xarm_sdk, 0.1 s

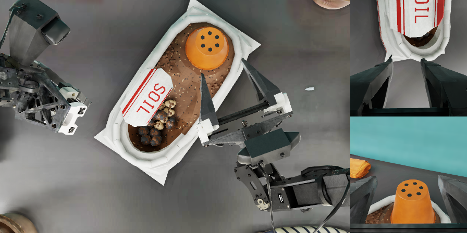R 79 -81 194, 94 34 -7, 34 -94 -2, 63. L 40 157 233, -2 -47 -88, -52 -75 41, 28. Camera 3 0 868, 1 0 -100, 1 -100 0
right.set_servo_cartesian([79.0, -81.5, 194.0, -160.4, -85.8, 0.4])
right.set_gripper_position(845)
left.set_servo_cartesian([39.9, 156.9, 233.0, 155.2, -13.3, -28.6])
left.set_gripper_position(378)

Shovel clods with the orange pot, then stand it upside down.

finish()
